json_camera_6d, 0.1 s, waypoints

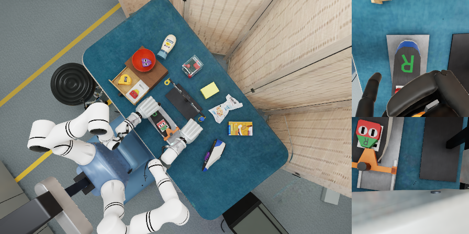R 67 57 1044, -22 -21 95, 67 -75 -1, 37, tips -31 75 136, -35 127 135, -30 80 72, -46 83 66, -64 89 60. L -140 -46 1081, 11 17 98, 77 -64 2, 90, tips 36 50 139, 37 154 135, 32 81 71, 49 85 65, 65 90 57. Camera 1235, -1 -4 -100
{"right": {"position": [0.067, 0.057, 1.044], "rotation": [-0.713, -0.633, -0.301, 0.666, -0.746, -0.010], "gripper": 0.037, "thumb": [-0.031, 0.075, 0.136], "index": [-0.035, 0.127, 0.135], "middle": [-0.030, 0.080, 0.072], "ring": [-0.046, 0.083, 0.066], "little": [-0.064, 0.089, 0.060]}, "left": {"position": [-0.140, -0.046, 1.081], "rotation": [-0.627, -0.751, 0.206, 0.770, -0.637, 0.023], "gripper": 0.090, "thumb": [0.036, 0.050, 0.139], "index": [0.037, 0.154, 0.135], "middle": [0.032, 0.081, 0.071], "ring": [0.049, 0.085, 0.065], "little": [0.065, 0.090, 0.057]}}

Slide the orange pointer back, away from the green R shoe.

{"right": {"position": [0.033, 0.074, 1.064], "rotation": [-0.719, -0.635, -0.284, 0.664, -0.747, -0.012], "gripper": 0.046, "thumb": [-0.031, 0.077, 0.136], "index": [-0.035, 0.126, 0.135], "middle": [-0.029, 0.080, 0.072], "ring": [-0.046, 0.083, 0.066], "little": [-0.064, 0.089, 0.060]}, "left": {"position": [-0.140, -0.048, 1.081], "rotation": [-0.630, -0.749, 0.206, 0.768, -0.640, 0.021], "gripper": 0.096, "thumb": [0.036, 0.051, 0.139], "index": [0.038, 0.153, 0.135], "middle": [0.032, 0.081, 0.071], "ring": [0.049, 0.085, 0.065], "little": [0.065, 0.090, 0.057]}}
